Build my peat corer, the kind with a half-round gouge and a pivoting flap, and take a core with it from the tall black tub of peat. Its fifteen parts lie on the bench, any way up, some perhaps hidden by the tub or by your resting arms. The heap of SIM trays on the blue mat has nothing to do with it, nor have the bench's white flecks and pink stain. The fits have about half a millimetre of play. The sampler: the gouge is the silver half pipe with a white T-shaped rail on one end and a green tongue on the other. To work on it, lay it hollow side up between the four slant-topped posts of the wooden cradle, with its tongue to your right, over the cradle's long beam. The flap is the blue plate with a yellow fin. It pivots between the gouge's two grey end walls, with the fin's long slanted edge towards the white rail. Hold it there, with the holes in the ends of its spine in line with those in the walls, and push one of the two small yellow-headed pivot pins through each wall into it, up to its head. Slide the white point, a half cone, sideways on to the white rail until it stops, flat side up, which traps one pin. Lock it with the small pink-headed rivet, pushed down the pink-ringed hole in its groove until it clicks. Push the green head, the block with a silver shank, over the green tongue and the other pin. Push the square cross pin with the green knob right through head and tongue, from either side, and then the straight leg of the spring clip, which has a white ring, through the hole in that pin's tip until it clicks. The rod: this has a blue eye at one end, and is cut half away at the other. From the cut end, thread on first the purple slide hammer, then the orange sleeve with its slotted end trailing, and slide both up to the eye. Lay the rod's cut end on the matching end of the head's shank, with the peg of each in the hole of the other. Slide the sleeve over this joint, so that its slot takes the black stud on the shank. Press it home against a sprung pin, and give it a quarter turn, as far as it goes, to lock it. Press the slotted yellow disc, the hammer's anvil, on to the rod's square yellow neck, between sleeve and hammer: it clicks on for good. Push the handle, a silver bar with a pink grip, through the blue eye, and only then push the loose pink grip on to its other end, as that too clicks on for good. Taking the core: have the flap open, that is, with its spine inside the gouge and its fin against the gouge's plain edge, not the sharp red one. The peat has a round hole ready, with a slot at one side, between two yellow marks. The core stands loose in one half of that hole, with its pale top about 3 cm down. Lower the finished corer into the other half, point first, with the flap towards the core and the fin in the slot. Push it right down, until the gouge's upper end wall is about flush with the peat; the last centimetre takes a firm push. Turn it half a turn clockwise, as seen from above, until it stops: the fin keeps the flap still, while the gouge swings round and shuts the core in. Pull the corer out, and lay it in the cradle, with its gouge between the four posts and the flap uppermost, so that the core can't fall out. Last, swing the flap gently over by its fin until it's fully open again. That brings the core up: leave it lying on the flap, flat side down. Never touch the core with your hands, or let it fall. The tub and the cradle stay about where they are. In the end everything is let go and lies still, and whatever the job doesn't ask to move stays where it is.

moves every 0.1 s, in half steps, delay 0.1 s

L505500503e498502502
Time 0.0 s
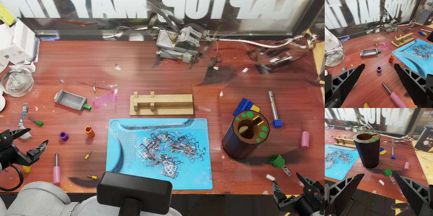C565 R601738305484561578598498521083e549718209 L401737341543558570585500447083e418720235

L517500516502506498500e494504511
L534500533503514495500e486508526
L552496549507520495500e480512540
L568494560507524495500e475512550
L581494568507530495500e469512561
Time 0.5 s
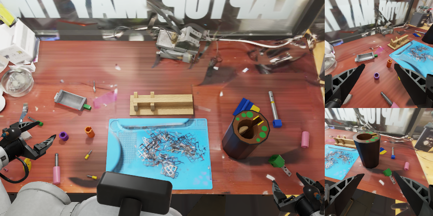C565 R601738305484561578598498521083e549718209 L411737350554554565578499437083e414721242

L592492573508534497500e465510572
L602490571508536499500e464506581
L606490567506540501500e461500587
L605494561505542505500e458492594
L599500551504542512500e458484596
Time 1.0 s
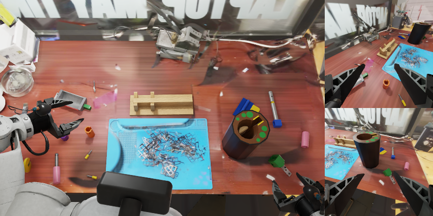C565 R601738305484561578598498521083e549718209 L437737366573551546552502415083e406722261

L590506543502540516500e460476593
L572516535501538520500e458466594
L551524528498536525500e459458589
L528532524496532529500e460450583
L501538522497526533500e461444573
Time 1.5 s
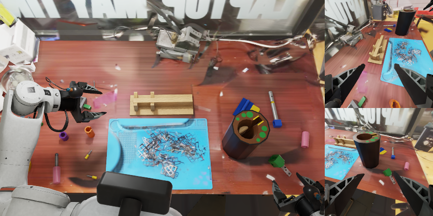C565 R601738305484561578598498521083e549718209 L454743373574565520520506402083e395713282

L475542520495520535500e461438563
L450542518495516535500e464436554
L428538517496510537500e466436544
L413534516495506535500e469436535
L403528515495502533500e472438529
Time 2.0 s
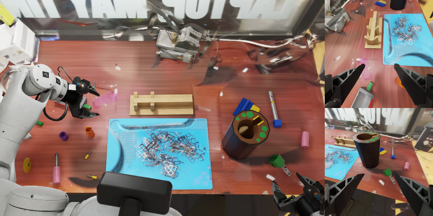C565 R601738305484561578598498521083e549718209 L442755376552585507505505400083e387699295

L397520512495498531500e475444520
L400512509496498527500e480450513
L408510506495498523500e483458509
L422506504497496519500e487466506
L442500503498496514500e488474502
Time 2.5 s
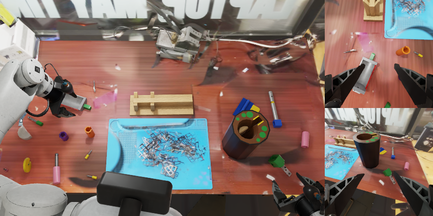C565 R601738305484561578598498521083e549718209 L420759377533594503506501400083e382688299

L464498502499498508500e494484499
L484498502e498494498
L494500501
hold
hold
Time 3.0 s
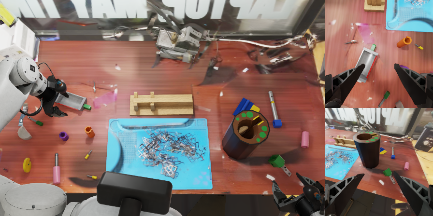C565 R601738305484561578598498521083e549718209 L414759378528596503507501400083e382685300

hold
L500504502500502502500e501500504
L503514508501508506500e508500515
L509526517501518508500e517500530
L512532526502526512500e525498545
L506528538503530518500e533490554
L501518544505534521500e535482557
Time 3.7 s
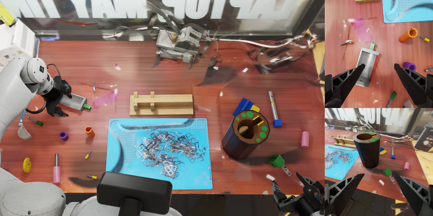C565 R601738305484561578598498521083e549718209 L414767381518598499489501401083e385684307

L492506550506534523500e535476553
L483496549505530521500e532474548
L481486546505522519500e526474538
L487486530504514514500e516482524
L499492516503506504500e505492509
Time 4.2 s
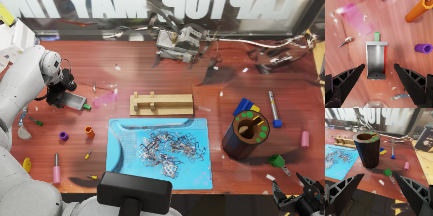C565 R601738305484561578598498521083e549718209 L410767391500600500466500406083e392680317

L501498506
hold
L504498501
L504498501
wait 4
L500520500e505506503
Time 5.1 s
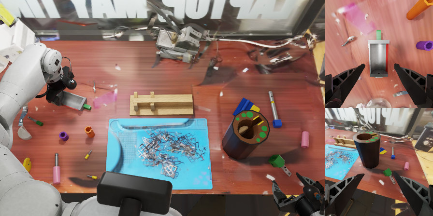C565 R601738305484561578598498521083e549718209 L410767391501600500466500406083e393679318

L496556499e516514510
L493568493e518518509
L495538491e511510506
L497510496
hold
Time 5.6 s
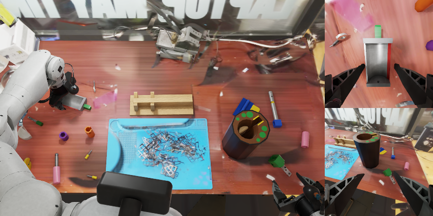C565 R601738305484561578598498521083e549718209 L410776391501600500466500406083e395681319

hold
hold
L500500500500498502460
L500500500500498502460
L500500500500500500460
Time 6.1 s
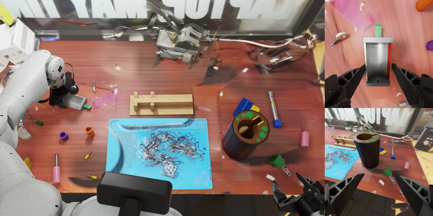C565 R601738305484561578598498521083e549718209 L410776391500600500467500406059e395681319

L498500500500500500460
L498500500500500500460
L500500500500500500460
L500456500
L500410500
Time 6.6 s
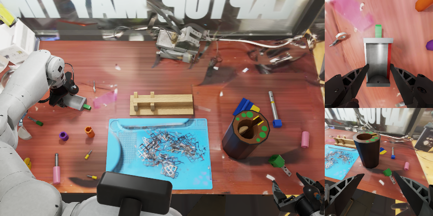C565 R601738305484561578598498521083e549718209 L410775391500600500466500406059e395681319

L497428509
L497474507
hold
hold
hold
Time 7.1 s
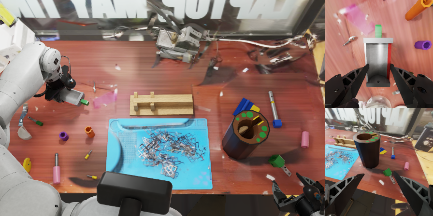C565 R601738305484561578598498521083e549718209 L410765391500600500466500406059e393676319

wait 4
L519500503500498498490e507500507
L569496516501496492490e521496521
L636486527501494484490e543488540
L681474532501492482490e559478554
L697462528501490484490e572468558
L690452521500488490490e578458557
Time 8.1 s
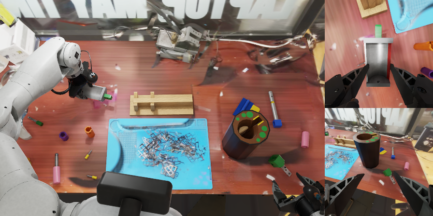C565 R601738305484561578598498521083e549718209 L443762395513599500477503403059e402672326

L664448511499488496490e581452550
L632452506500490502490e573450539
L593460502501492504490e559456527
L555472502503496504490e537470515
L521486505e515486506
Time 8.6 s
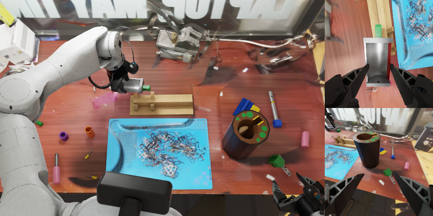C565 R601738305484561578598498521083e549718209 L472752395513599500487502401059e417664335

L507496503
hold
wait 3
L514500498500498500490e510496502
L544508483498492502490e530488510
L566518467497486509490e551478514
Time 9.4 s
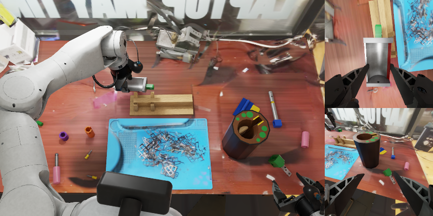C565 R601738305484561578598498521083e549718209 L476753395513599500491502400059e421661336

L566524457498486514490e563472514
L542520461501488518490e558472511
L518512475500492514490e539478506
L507504491501498506490e518490501
hold
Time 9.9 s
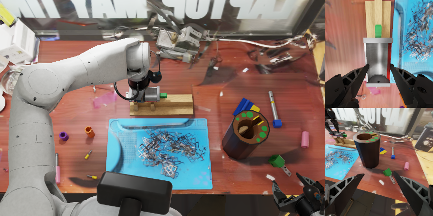C565 R601738305484561578598498521083e549718209 L486757387502600500501500400059e431656339

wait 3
L498502500
L498506500
L498508498
L498510498
L498510498
L496508501
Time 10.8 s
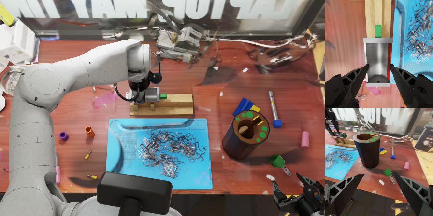C565 R601738305484561578598498521083e549718209 L485759387502600501501501400059e432656339

L496508501e508496501
L496510501e510494500
L496506503
L498504502
L500506500
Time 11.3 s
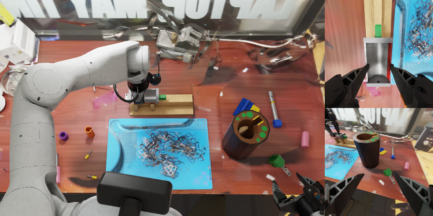C565 R601738305484561578598498521083e549718209 L485760387502600500501500400059e433656339

L500508500
L500510498
L500506498
L500506498
L500508500
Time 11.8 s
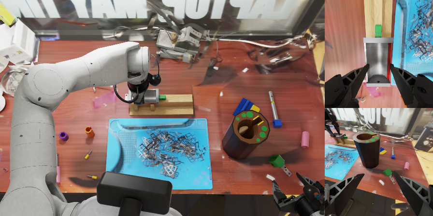C565 R601738305484561578598498521083e549718209 L485761387502600501501501400059e433657339

L500508500
L500508500e512498500
L500500500
L500500500
hold
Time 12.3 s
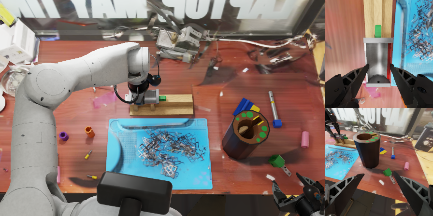C565 R601738305484561578598498521083e549718209 L485762387502600500501500400059e434656339

hold
L500502500500500498514
L500502500500500498512
L500502498500498500509
hold
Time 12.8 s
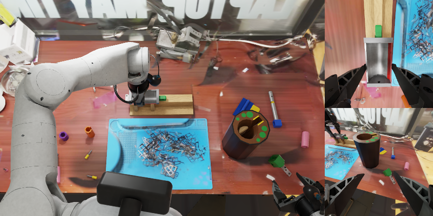C565 R601738305484561578598498521083e549718209 L485762387502600501502501400070e434656339

hold
hold
L500482500
L498464500
L499452504500500500472
L499452504500500500472
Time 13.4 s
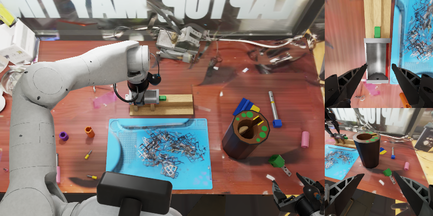C565 R601738305484561578598498521083e549718209 L485758386503600500501500400064e433654339

L499472504502500500484
L497490505
hold
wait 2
R499498506e500502502
R494494523507498505500e505504507
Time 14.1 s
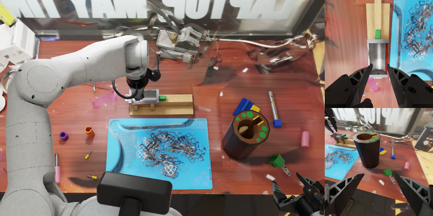C565 R601739305484561578598498521083e549719210 L485754387503600500501500400042e432651338

R485486547513498508500e509510517
R480482568518496513500e514514526
R471474587523494519500e520518535
R465468603526494522500e523520545
R455458614526494526500e526522553
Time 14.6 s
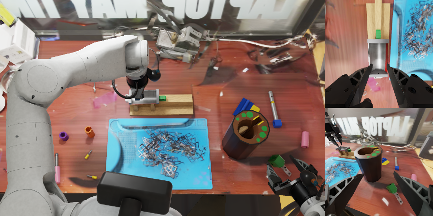C565 R595732324474543587597507525083e553722217 L485753387503600500501500400042e432651338

R448450623527492530500e530520560
R441446627525490532500e535518567
R435444630522488535500e538514573
R427442629518486538500e541510579
R420446626512484537500e542504585
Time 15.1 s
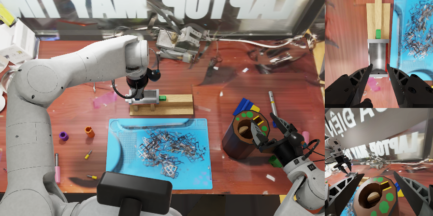C565 R579717356458512590588531536083e562725234 L485753387503600500501500400042e432651338

R416454620503482534500e542498587
R411460615495482533500e542490589
R407472608489482530500e542482587
R408486597483482523500e542474585
R412502587476482516500e543468582
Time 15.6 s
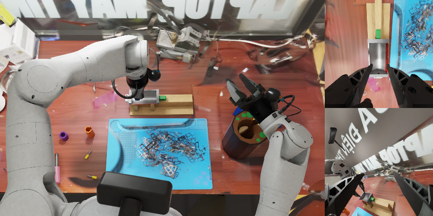C565 R557709385444502583569557545083e572722255 L485754387503600500501500400042e432651338

R419518575471484511500e541460579
R431534563466488505500e540454573
R447548551461490498500e539450567
R468556541460492492500e536444563
R489562532462496490500e535442555
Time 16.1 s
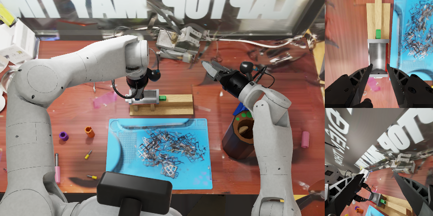C565 R541718400435524572561573531083e582711272 L485753387503600500501500400042e432651338

R509570521461500486500e533442545
R532570511461504482500e530442538
R549564504463508482500e529442532
R564558498465510481500e526444526
R576552492469510481500e523446521
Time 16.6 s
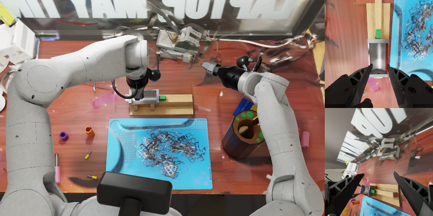C565 R549735402443556561571570502083e590697282 L485753387503600500501500400042e432651338

R581542489473512482500e521450515
R583534485475512484500e518456511
R576526482478510487500e515462508
R571518485482510489500e513468506
R559514487486510490500e510474502
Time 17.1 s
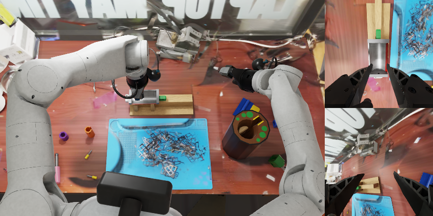C565 R567743398457574551579559481083e594687285 L485753387503600500501500400042e432651338

R543508489491508493500e508482501
R527504494495504495500e504490499
R514502498e502496502
R506500499
R504500497
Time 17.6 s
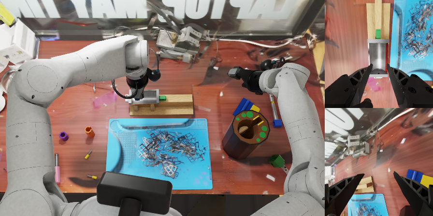C565 R573744397461578549580555476083e595684286 L485753387503600500501500400042e432651338

R504500499
hold
R500508498496500501500e499498504
R491526493490502500500e494496513
R486548486481502497500e487494522
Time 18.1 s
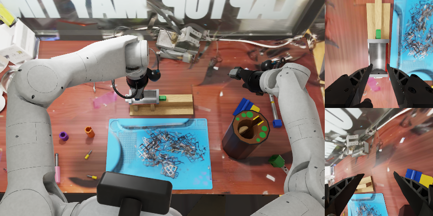C565 R573747396461579547580554473083e594683287 L485753387503600500501500400042e432651338

R484566478474504492500e481492531
R493574471470506487500e478486538
R503574465465506483500e474480542
R520566460464508479500e471476545
R538550460466508475500e470472543
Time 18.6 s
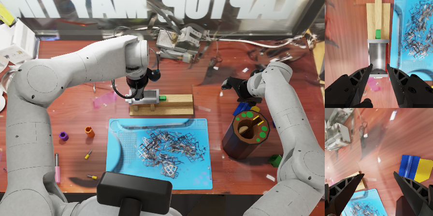C565 R571765388473593524582535456083e589679296 L485753387503600500501500400042e432651338

R553534461469510470500e472470539
R558516471475510471500e473472535
R557504477480508475500e478474528
R550496484486506478500e481480521
R533492491492504487500e490486512
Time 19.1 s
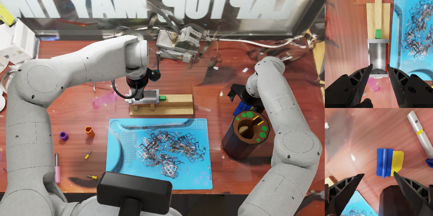C565 R584769380496600504583506445083e583674304 L485753387503600500501500400042e432651338

R514496498497502494500e495494505
R504498501
hold
hold
hold
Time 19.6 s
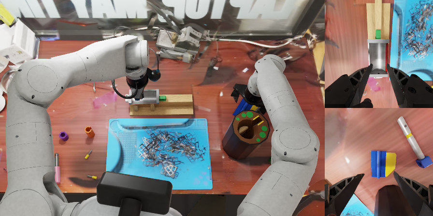C565 R586769379498600502583503444083e581673305 L485753387503600500501500400042e432651338

hold
R498522500e491510505
R496558501e474530512
R499568496e470538513
R503540493e486522504
R504510497
hold
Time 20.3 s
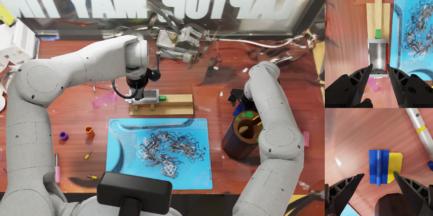C565 R586778379498600502583503444083e577678307 L485753387503600500501500400042e432651338

hold
hold
R500500500502500500460
R500500500502500500460
R502500500500500500460
R500500502500500500460
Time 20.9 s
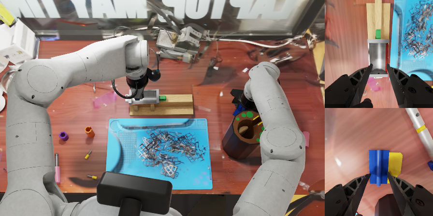C565 R586778379499600503583503444036e577678307 L485753387503600500501500400042e432651338

R498500500500500500464
R498502500500500500482
R500502500500500500490
R500502500500500500490
R500502498500500500490
R500456498
R500410498
